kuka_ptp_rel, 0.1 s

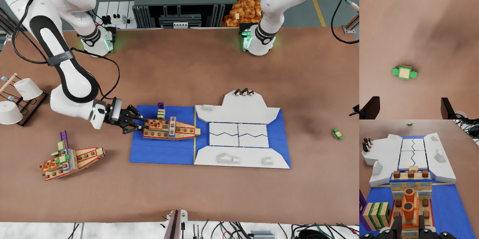R joints 7 23 15 -114 74 135 -123, 581 -145 186, 6 82 -57, 100 -7 1, 26. L joints 25 25 4 -103 4 129 86, 566 852 153, -3 6 -100, -87 -50 -1, 82. Camera 826 30 936, -33 -2 -94, 0 100 -2

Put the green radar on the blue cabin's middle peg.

R: PTP_REL {A1 0.64, A2 -1.35, A3 -1.02, A4 -0.43, A5 -5.54, A6 1.09, A7 4.47}
R: GRIP(26.4)
L: PTP_REL {A1 -1.28, A2 1.94, A3 0.61, A4 0.86, A5 2.30, A6 0.81, A7 -0.71}
L: GRIP(89.3)
